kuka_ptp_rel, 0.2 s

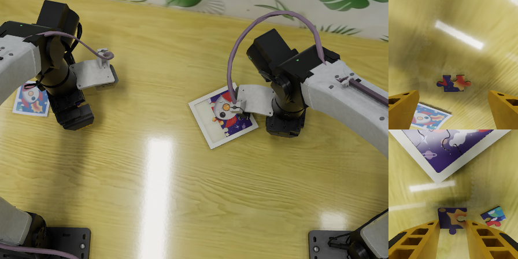R joints 32 98 61 -53 4 -48, 250 -163 36, 3 -5 -100, 99 -16 4, 29. L joints -11 100 62 -53 1 55, 288 255 34, -1 0 -100, -91 -41 1, 84. Camera -6 -9 857, 27 2 -96, 1 -100 -2

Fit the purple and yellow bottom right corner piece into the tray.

R: PTP_REL {A1 6.34, A2 3.16, A3 3.63, A4 -2.11, A5 2.88, A6 -1.31}
R: GRIP(22.4)
